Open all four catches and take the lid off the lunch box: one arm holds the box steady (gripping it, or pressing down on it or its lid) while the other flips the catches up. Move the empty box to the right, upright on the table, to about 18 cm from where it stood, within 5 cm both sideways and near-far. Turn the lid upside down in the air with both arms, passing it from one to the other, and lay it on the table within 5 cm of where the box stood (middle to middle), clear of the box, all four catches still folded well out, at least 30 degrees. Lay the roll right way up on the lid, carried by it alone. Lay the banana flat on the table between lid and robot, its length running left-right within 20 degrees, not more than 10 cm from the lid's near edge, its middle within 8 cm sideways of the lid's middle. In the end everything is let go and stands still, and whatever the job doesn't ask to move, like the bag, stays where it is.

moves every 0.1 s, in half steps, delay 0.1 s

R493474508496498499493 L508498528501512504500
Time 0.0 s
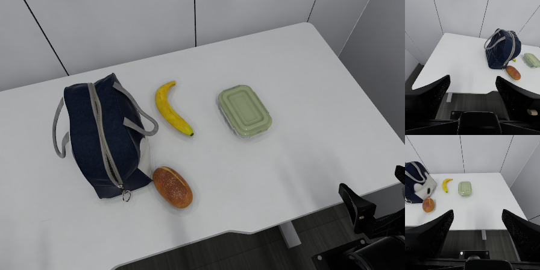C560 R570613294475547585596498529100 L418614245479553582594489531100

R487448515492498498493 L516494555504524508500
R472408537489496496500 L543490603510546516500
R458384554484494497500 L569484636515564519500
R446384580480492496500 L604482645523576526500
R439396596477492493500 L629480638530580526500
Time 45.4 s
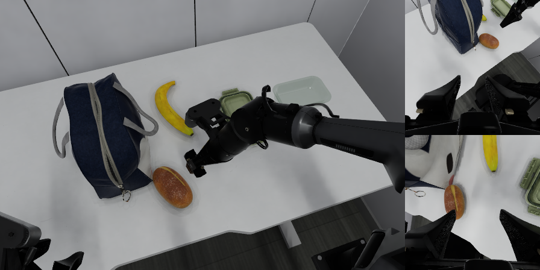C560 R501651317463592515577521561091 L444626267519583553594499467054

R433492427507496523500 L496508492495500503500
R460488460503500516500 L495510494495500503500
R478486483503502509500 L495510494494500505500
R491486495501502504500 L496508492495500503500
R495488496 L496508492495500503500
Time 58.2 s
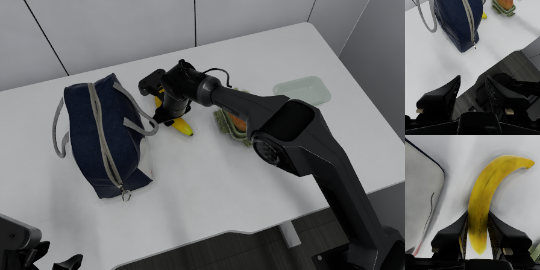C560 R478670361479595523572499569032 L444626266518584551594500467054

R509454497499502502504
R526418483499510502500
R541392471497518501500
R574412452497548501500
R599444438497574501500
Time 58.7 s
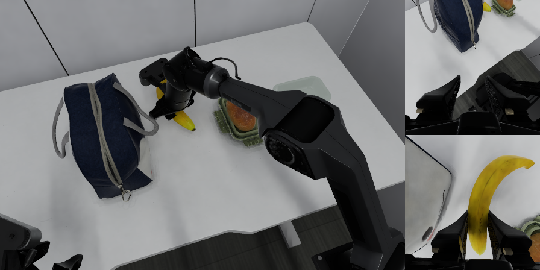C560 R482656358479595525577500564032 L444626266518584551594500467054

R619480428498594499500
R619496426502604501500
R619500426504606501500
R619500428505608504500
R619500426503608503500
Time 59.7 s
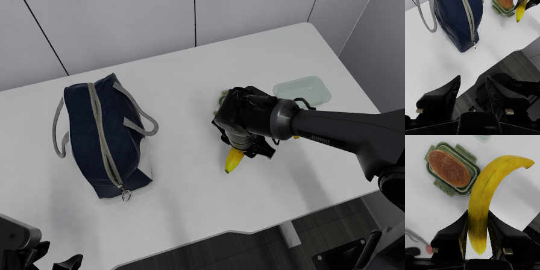C560 R528652328521594526578500438033 L444626266518584551594500467054

R524586489501518498500
R511592497501508498500
R508572500
R509554499
R509532497498500499518
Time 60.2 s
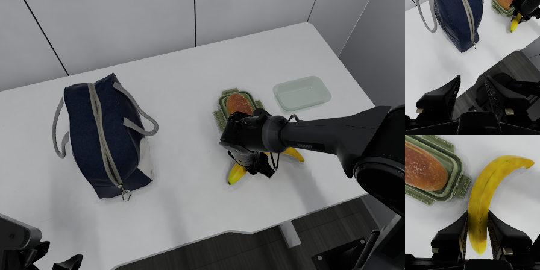C560 R531666326524594524570500429033 L444626266518584551594500467054

R510520495498500499518
R512514495499500497511
R512512495
R512512495
R513512493
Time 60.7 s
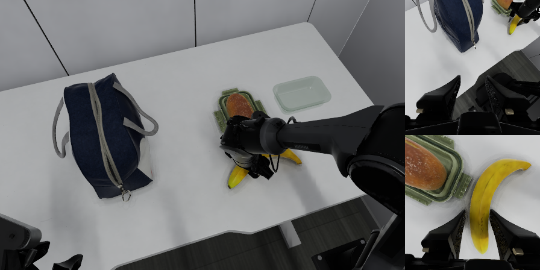C560 R531668326523594525571501429049 L444626266518584551594500467054

R513482493
R513454493
R516410490497492495500
R516378488497484497500
R530366478499452496500
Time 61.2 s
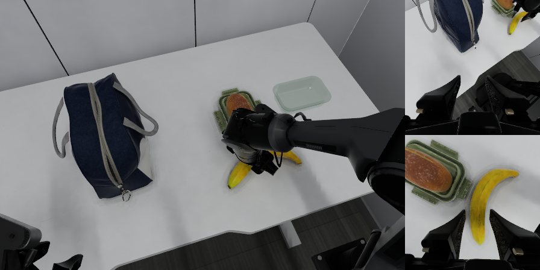C560 R532659326523594527572502431049 L444626266518584551594500467054

R541366469502426494500
R549380463503408490500
R552394460504402489500
R545424464501420490500
R534450471499440491500
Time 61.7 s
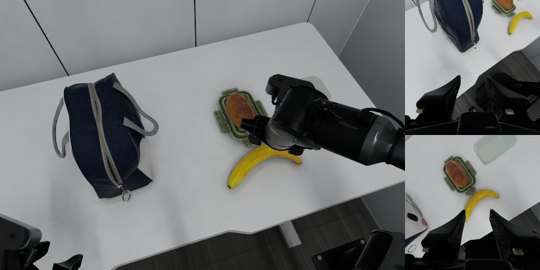C560 R538630322506591541597503478049 L444626266518584551594500467054

R521480479496466492500
R514500488495484494500
R509508490495494496500
R506510494
R506510494
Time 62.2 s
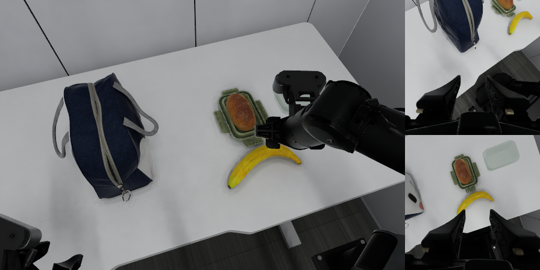C560 R541624320501591542600500498049 L444626266518584551594500467054

R506510494
R506510494
R506510494
R506510494
R506510495
R503506497
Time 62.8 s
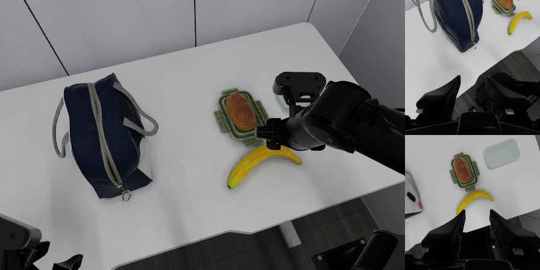C560 R542625319501591541600500498049 L444626266518584551594500467054

hold
hold
hold
hold
hold
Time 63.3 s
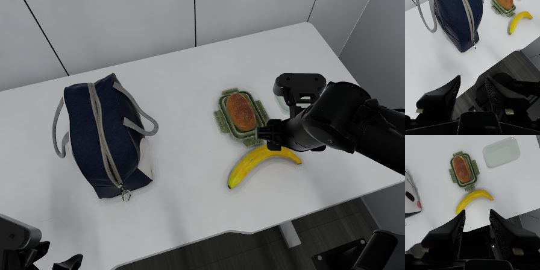C560 R542625319501592540600500498049 L444626266518584551594500467054

hold
hold
hold
hold
hold
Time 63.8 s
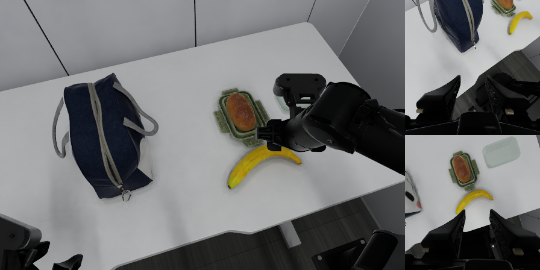C560 R542626319501592540600500498049 L444626266518584551594500467054

hold
hold
hold
hold
hold
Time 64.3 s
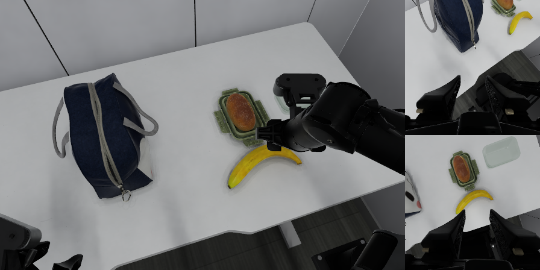C560 R542626319501592540600500498049 L444626266518584551594500467054

done
